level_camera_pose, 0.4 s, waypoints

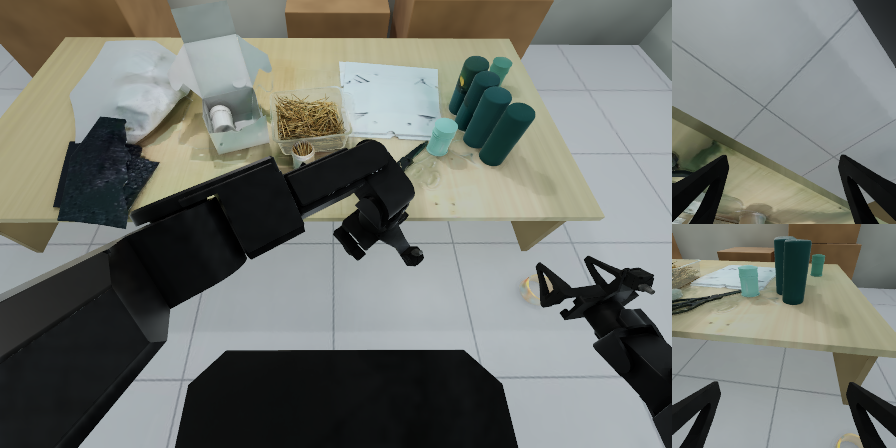R 449 536 220, -14 23 96, 99 0 14, 99. L 62 535 280, -10 99 10, -74 -1 -67, 85. Base. Camera 612, 1 86 50, 100 -1 0
R612634305486523596599500514099 L515634320490599510426499433085 B500500500

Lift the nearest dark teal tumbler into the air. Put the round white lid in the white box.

R612634305486522597599500514099 L516634320489599511426500432086 B520501500
